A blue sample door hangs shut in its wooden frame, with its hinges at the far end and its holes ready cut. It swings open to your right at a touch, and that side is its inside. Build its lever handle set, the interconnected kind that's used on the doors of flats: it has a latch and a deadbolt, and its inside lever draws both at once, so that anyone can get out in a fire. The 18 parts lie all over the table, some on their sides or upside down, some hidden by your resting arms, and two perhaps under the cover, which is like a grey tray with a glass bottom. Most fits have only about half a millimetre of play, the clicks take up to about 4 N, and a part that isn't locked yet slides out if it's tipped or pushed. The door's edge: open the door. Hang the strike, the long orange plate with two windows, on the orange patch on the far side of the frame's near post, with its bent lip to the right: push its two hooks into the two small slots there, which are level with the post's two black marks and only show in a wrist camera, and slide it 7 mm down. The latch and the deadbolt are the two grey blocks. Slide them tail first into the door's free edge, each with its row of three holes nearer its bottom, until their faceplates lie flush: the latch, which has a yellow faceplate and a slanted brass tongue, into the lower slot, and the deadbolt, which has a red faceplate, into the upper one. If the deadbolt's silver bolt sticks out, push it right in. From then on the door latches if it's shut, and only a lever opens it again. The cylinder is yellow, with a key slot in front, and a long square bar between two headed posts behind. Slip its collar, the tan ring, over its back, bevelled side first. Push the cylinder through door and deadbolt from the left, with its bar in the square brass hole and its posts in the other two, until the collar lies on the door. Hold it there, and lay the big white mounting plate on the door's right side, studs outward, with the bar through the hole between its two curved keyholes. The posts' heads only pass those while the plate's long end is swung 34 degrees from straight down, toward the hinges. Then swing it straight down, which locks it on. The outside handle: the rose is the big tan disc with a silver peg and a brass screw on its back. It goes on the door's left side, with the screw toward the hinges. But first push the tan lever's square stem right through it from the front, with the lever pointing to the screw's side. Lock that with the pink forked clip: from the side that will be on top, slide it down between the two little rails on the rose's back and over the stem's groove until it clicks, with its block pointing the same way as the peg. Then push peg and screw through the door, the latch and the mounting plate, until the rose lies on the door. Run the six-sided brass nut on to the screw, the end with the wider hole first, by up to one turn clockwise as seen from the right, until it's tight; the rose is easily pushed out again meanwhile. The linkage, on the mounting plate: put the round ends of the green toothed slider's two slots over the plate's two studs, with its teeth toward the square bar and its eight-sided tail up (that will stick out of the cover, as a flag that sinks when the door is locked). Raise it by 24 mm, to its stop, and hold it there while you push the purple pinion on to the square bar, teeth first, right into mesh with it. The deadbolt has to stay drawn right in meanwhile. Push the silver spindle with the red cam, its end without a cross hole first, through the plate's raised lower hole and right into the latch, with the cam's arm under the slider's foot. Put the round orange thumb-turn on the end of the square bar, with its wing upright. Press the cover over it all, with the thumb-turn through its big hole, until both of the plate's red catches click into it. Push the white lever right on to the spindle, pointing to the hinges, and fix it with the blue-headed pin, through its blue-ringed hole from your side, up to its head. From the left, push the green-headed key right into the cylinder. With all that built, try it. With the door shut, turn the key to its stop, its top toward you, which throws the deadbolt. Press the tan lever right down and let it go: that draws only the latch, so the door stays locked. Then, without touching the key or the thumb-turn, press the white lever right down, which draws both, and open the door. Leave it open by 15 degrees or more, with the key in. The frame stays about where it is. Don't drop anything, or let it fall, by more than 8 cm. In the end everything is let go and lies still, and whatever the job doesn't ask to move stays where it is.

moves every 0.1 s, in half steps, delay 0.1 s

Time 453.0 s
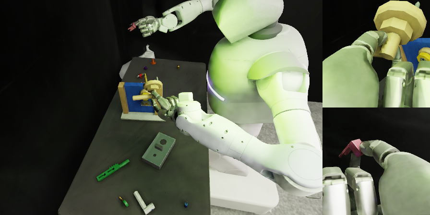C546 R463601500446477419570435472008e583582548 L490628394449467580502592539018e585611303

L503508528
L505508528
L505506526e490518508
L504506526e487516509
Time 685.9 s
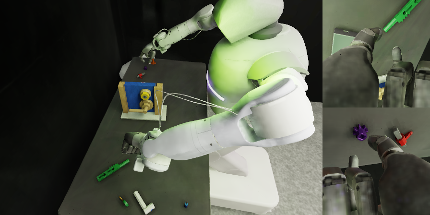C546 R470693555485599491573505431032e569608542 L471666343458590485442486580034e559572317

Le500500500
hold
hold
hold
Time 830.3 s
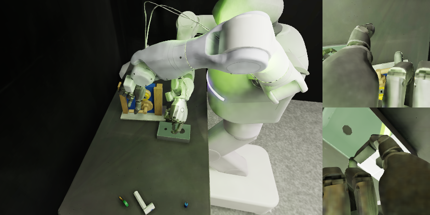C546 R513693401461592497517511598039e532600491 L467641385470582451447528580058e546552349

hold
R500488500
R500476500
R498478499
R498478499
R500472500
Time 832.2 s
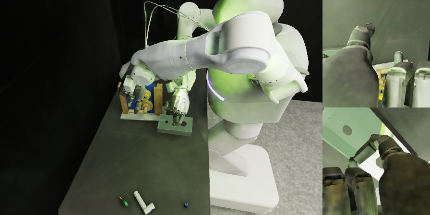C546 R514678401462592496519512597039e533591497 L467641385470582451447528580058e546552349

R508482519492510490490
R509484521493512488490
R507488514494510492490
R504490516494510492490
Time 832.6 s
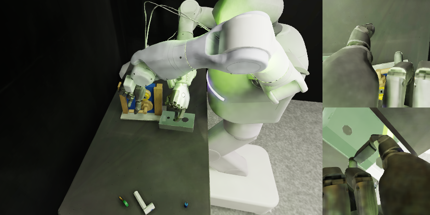C546 R516674405468595495526514595039e535590503 L467641385470582451447528580058e546552349

R508488519492510490490
R509484521492510490490
R508488517494510492490
R506488516494510492490
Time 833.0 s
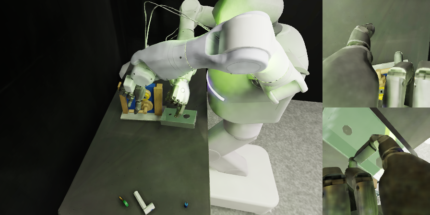C546 R518671409474596492534517592039e537591509 L467641385470582451447528580058e546552349

R509486521492510490490
R508484523492512490490
R506488516494510492490
R506488516494510492490
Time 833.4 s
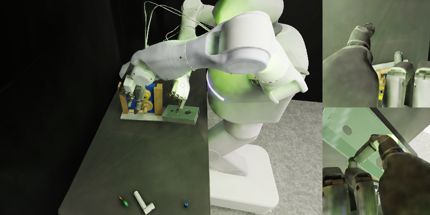C546 R520669413480597489542518589039e540591515 L467641385470582451447528580058e546552349

R509486519492510490490
R509486521490512489490
R506490516494508492490
R506490518494508492490
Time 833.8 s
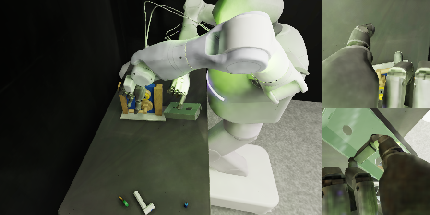C546 R522666417486598485550520584039e544591521 L467641385470582451447528580058e546552349

R507486520492512490490
R506486524490512489490
R506490518494508492490
R503490519494510492490
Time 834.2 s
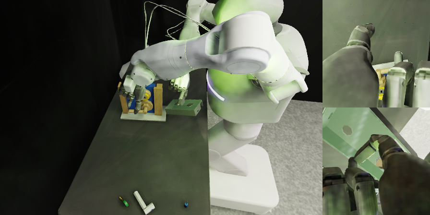C546 R523664421492598481557520579039e548592527 L467641385470582451447528580058e546552349

R502490523492512490490
R502490525490512489490
R503492519491508494490e528514526
R501492521493510494490e528514526
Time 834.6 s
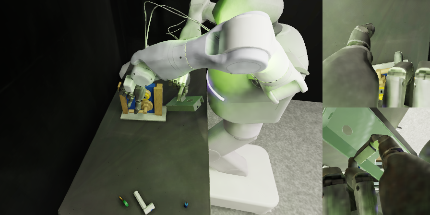C546 R524662426497597476565520573039e554592532 L467641385470582451447528580058e546552349

R502492525492510492490
R499492527490512491490
R498494524492510492490
R498494524494510492490
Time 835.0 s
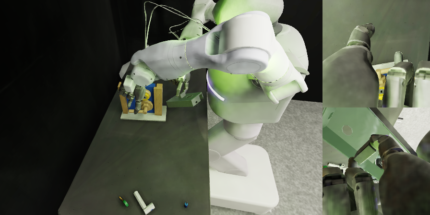C546 R524660430500596471571521568039e559594537 L467641385470582451447528580058e546552349

R497494526491510494490
R497496528489510493490
R497496528491510494490
R495496528491510494490 Le502494509
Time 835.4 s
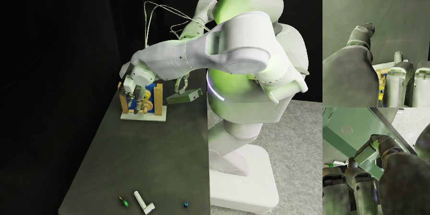C546 R523659436503593465577521561039e566595542 L467641385470582451447528580058e546552349

R493498527491510494490 Le502494509
R493498527491510494490
R493498527491510494490
R495498519493508496490
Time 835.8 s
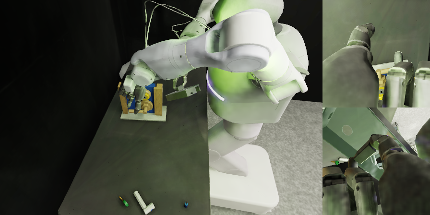C546 R522658442504591459582520554039e572596545 L467641384470581451447528580058e546551350

R495500519495508497490
R491500525493508496490
R488500528491508496490
R491500527491510496490
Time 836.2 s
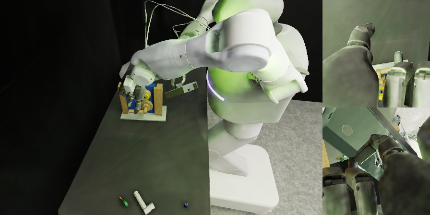C546 R521658446504589455585520548039e576596547 L467641384470582451447528580058e546551350

R491500525493510496490
R489500524493508496490
R489502526493508496490
R489502526493508496490
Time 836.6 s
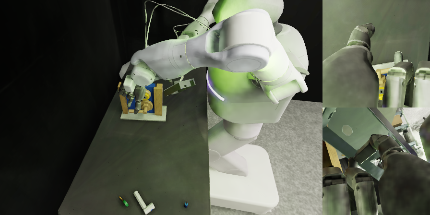C546 R518658452504586449589520541039e581597549 L467641384470582451447528580058e546551350

R487502526493508496490
R487502526492508498490
R493502519494506498490
R491502518495506497490
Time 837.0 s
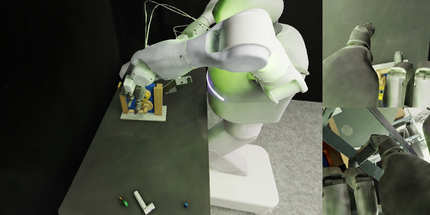C546 R516659458503583444592520535039e584597549 L467641384470582451447528580058e546551350

R488502522493508496490
R488504524492508498490
R487504526492508498490
R487504526492508498490
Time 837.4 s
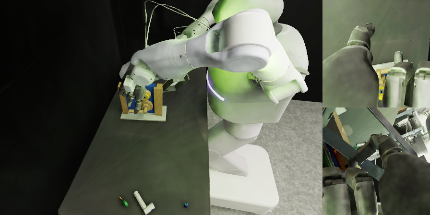C546 R513659462502580440594520529039e586597550 L467641384470582451447528580058e546551350

R489502518494506498490
R489502518493506496490 L504498509502502501500
R486504521493508496490 L508498517
R486506523492508498490 L510498517502504501500
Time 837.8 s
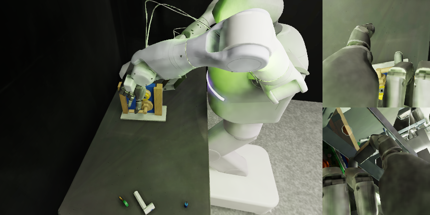C546 R511660467500577436596519523039e587598550 L467640386469582451447528580058e546551350

R486506523490508497490 L510498517502506501500
R486506523491508496490 L509498519
R491502512494504498490 L506500510
R492502508496504499490e504510501 L507498512500504500500
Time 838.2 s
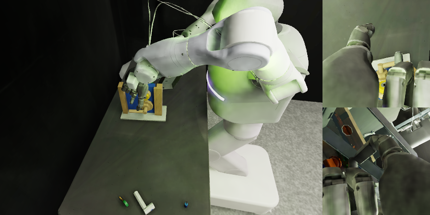C546 R508661471498573432597518517039e587598550 L469640389468582453449527582058e547550351

R489504511495506497490e502512501 L511498520502506501500
R488508515493508496490 L514498524502506501500
R488506515492506498490 L514498524502506501500
R488506515492506498490 L514498526502506501500
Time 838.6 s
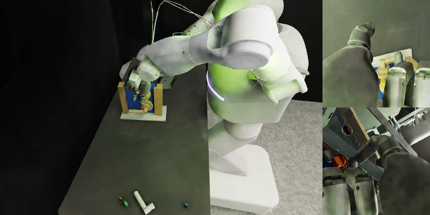C546 R506662474497571429598516512039e588600550 L471640393466583455452526584058e547549351

R488506513492506498490 L512498526502506501500
R492504508496504499490 L508498517
R490504506497504497490 L510498517502504501500
R488506507493504496490 L513498522502506501500
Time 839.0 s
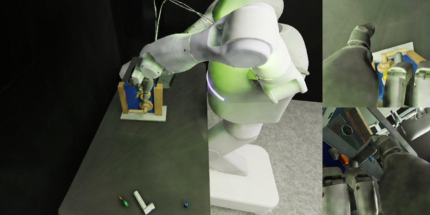C546 R503663477495567426599515507039e587601550 L474639398464583458455524586058e548549352

R487508509492504498490 L514498524502506501500
R487508509494504498490 L514498524502506501500e498506491
R488506507492506498490 L514498524502506501500e499506489
R488506507492506498490 L513498522502506501500
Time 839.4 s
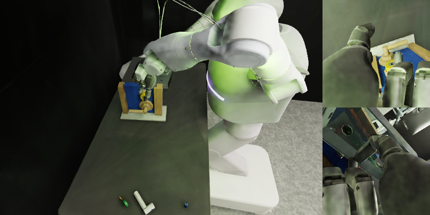C546 R500665479494563423599513503039e585602549 L477639403462584461459523589058e548549352

R488508507495504497490 L513498522502506501500
R486508505495504497490 L512498524502506501500
R487508503492504498490 L512498524501506502500
R487510501492504498490 L514498524502508501500
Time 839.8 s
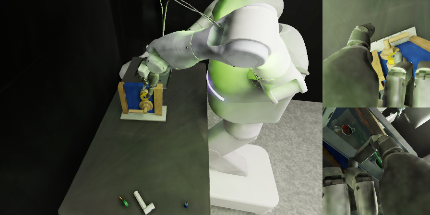C546 R498666480492561421599511499039e583603549 L479638407460584464463521590058e548549352

R485510500492504498490 L514498524502508501500e495506495
R485508500492504498490e493520494 L514500524502506501500e495508495
R485510500492504498490e495522495 L512500524502506501500
R487512501493504496490 L512500524502506501500
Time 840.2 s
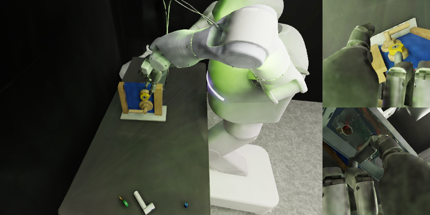C546 R494668480490555417599509495039e580606547 L483638414457584468468519593058e547549352

R486510496493504496490 L512500524502506501500
R487512494492504498490 L514502524502506501500
R485512494492502498490 L514502524502508501500
R485512496492502498490 L514502524502508501500e493508496
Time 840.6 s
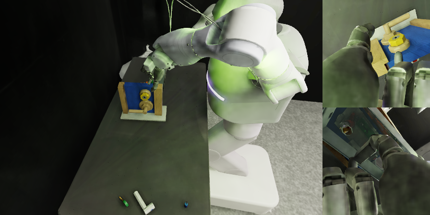C546 R492671480489552415599507492039e578609546 L485638418456585470471518594058e547549353

R485512494492504498490 L514502524502508501500e493510496
R485512494492504498490e496528491 L513502522504506501500
R485510494492504498490e498530491 L512502524504506501500
R489514495493504496490 L512506524502508501500
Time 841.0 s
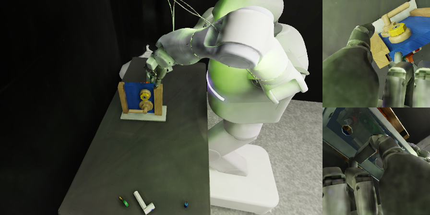C546 R488673479488547412599505488039e575613544 L488638424454585475477515596058e546550353

R487512494493502496490 L514508524502510501500
R485512494492502498490 L515510523502510501500
R485510494492504498490 L513510522502508501500
R487510494492504498490 L511510521504508501500
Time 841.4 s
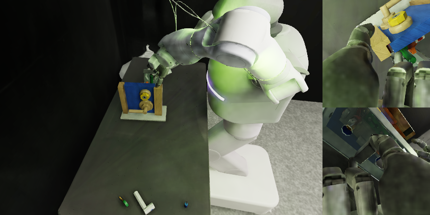C546 R485676478487542410599501486039e573617542 L491640429452585480483513598058e544551355

R489508495494502498490e503526490 L511510520504508501500
R491508496494502498490e504528491 L510508517502506501500
R496508499 L506504510
R497502495 L504508507500504500500
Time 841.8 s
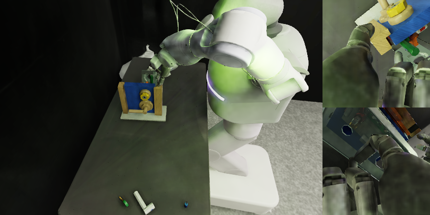C546 R483678478485539409599500484039e573621540 L493641432451585484487511599058e543552356

R496502493 L504512509502506501500
R496502493 L504512509502506501500
R496502493498500499490e507518496 L504510507502506501500
R496502493e510520494 L504510507
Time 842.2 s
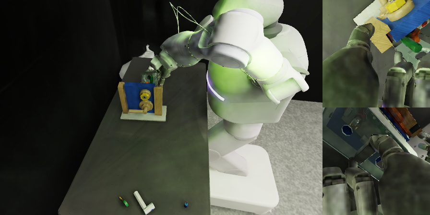C546 R483678477485538409599499484039e572622539 L494643434450586486490510599058e542553357

R500504494 L505510505500504500500
R497500495498502499490 L503508505
R499502496 L503508505502504501500
R499502496 L503508505
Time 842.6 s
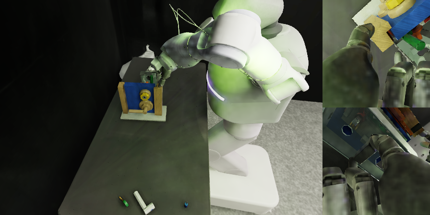C546 R482679475485537408599499483039e574625538 L495645436449586489494509599058e541553358

R497500495 L501506502
Re509514496 L501506502
Re511516497 L502506501500502500500
R502504501 L500508500
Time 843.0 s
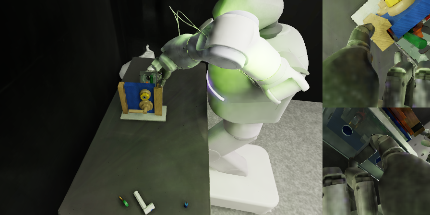C546 R481679475485537408599499483039e574626538 L495646436449586490495509599058e541554358

L500508500
L500508500
L500508500
L500508500
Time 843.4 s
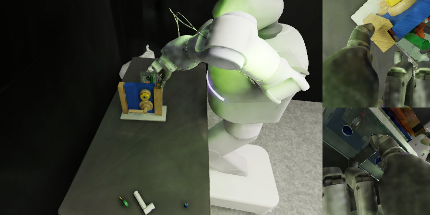C546 R481679475485537408598498483039e575627538 L495648436449586490495509600058e540555358

Re509512496 L499508502
Re511514497 L499508502
L500504500
hold
